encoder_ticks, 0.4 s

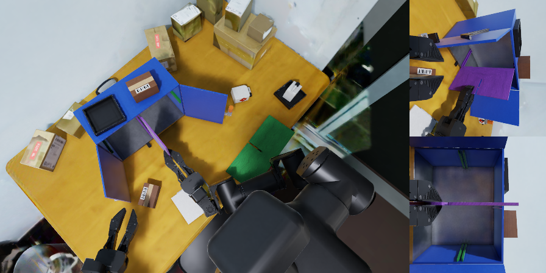R joints -6 -21 64 -96 -5 -13 -71, 422 -47 110, 99 -12 7, -12 -99 0, 5. L joints 50 60 27 -133 45 9 -29, 353 186 168, 54 -76 -37, -81 -58 0, 25. Camera 163 26 1028, 21 -22 -95, -73 -69 0
1981,1808,2777,953,1993,1897,1236,5,2618,2725,2351,539,2557,2147,1714,25

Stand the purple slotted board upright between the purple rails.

1979,1817,2748,956,1972,1907,1264,0,2618,2725,2351,539,2557,2147,1714,25
